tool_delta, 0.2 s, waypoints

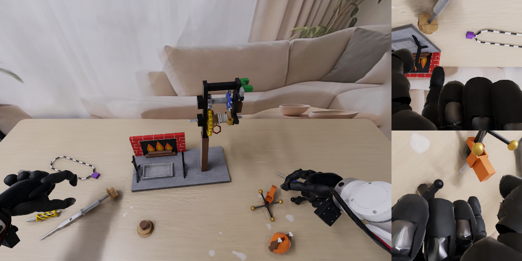R 267 549 299, -83 45 32, -55 -61 -57, 35, tips -17 -127 202, 3 -174 206, -4 -123 119, -5 -129 104, 21 -117 97. L -326 486 252, 67 71 23, -27 -6 96, 32, tips -19 136 204, 2 171 194, -4 127 108, 4 136 94, 15 128 80. Camera 622, -1 72 70, 100 1 0

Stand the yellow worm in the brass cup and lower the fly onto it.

R514496501501502500503t500500500i500501500r500500500l500500500 L564505479500520496501
